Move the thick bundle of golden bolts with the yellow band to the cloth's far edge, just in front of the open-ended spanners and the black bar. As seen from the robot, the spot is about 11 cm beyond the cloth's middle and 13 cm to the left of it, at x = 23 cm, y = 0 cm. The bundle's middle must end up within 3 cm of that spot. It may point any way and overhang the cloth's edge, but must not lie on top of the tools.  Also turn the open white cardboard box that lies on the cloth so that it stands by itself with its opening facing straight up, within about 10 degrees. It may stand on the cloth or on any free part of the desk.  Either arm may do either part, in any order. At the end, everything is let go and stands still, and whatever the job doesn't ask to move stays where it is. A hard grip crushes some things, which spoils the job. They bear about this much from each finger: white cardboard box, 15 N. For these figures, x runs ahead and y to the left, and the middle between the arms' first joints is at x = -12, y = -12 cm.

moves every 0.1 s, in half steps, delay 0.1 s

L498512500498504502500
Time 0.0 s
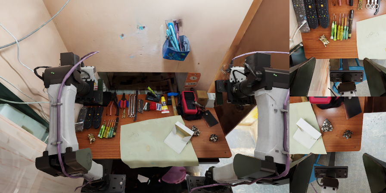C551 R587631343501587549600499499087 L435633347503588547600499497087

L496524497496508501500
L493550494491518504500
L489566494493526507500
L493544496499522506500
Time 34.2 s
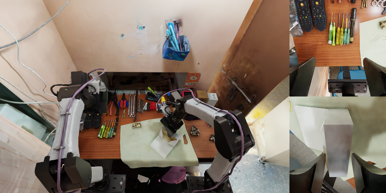C551 R533695336466594491564530571047 L435653347503588547600499496086

hold
hold
R505496505502500498500
R508496510
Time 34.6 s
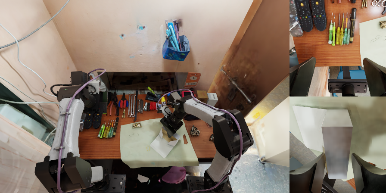C551 R533696336466594490564531571047 L435653347503588547600499496086

R516494520507500493500
R523494529512500490500
R533496539515500487500
R539498549520498484500
R540502553522498482495
R540506555524496482495
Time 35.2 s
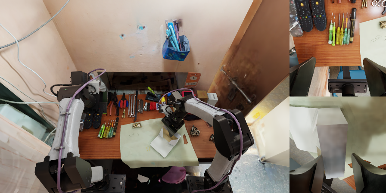C551 R536697338470595493566526571046 L435653347503588547600499496086

R537510550524496482495
R535514548524496482495
R532520541522498482495
R534528533518498481495
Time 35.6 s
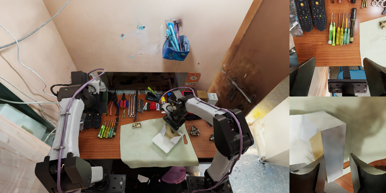C551 R539698344475597502566516573038 L435653347503588547600499496086

R533532527516498481495
R531532527516498481495
R526524524516498483495
R522518521513498486495
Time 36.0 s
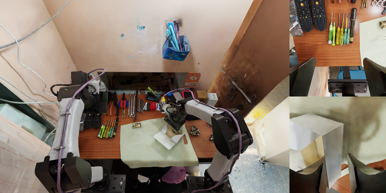C551 R542702346480598506567509574032 L435653347503588547600499496086

R519510518511498488495
R516508513508498489495
R514506509506498491495
R515506507506498491495
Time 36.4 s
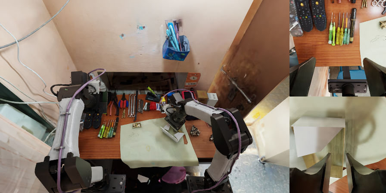C551 R542704347482598510567505574025 L435653347503588547600499496086

R515498507504498493495
R515492505504498493500
R511468504504498493500
R509446506503498495500
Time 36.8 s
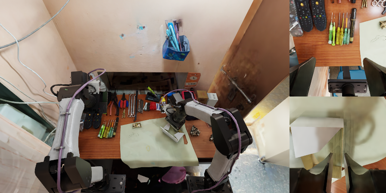C551 R543704348483598510567504574020 L435653347503588547600499496086

R509410508505498495517
R509380508505498497517
R510358502505498497537
R512348492503498495527
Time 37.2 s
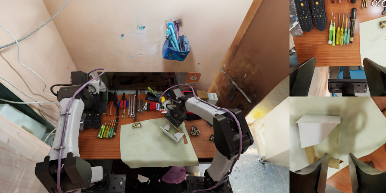C551 R542695350483598511567503574041 L435653347503588547600499496086

R516368483499498494528
R519392475497498493513
R522430472495498493508
R520454473495498493500
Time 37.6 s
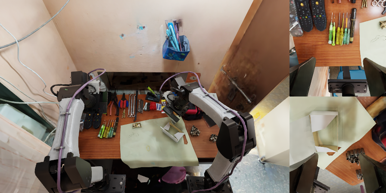C551 R542678352483598513567502574074 L435653347503588547600499496086

R517466479499498494500
R513468486
R511468494505498497500
R511468496507498497500
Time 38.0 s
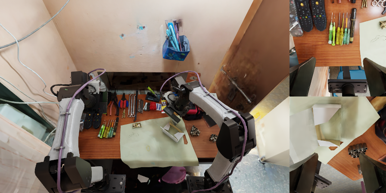C551 R543677349484598509567504574074 L435653347503588547600499496086

R509470498507498497500
R507478497
R504488499
hold
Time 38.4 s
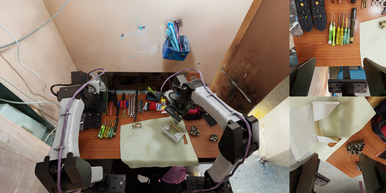C551 R544673349485598512567501575074 L435653347503588547600499496086

hold
R500504502
R497504504
R497502504
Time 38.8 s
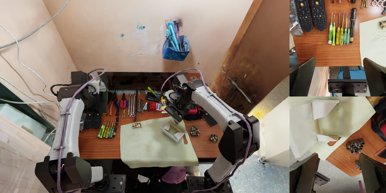C551 R544673349486598512566501575074 L435653347503588547600499496086

R497502504
R499502504
R500504502
R498504502
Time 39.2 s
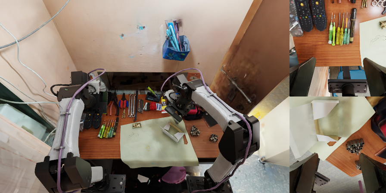C551 R544673349486598512566500575074 L435653347503588547600499496086

R498504502
R498504502
R500504502
R500504502
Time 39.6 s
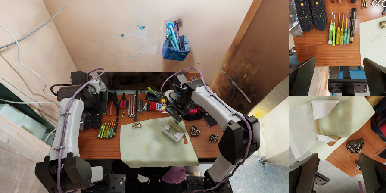C551 R544673349486598512566500575074 L435653347503588547600499496086

R500504502
R498504502
R498504502
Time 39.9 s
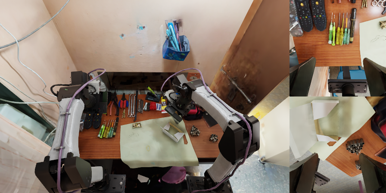C551 R544673349486598512566500575074 L435653347503588547600499496086

R500504502
done
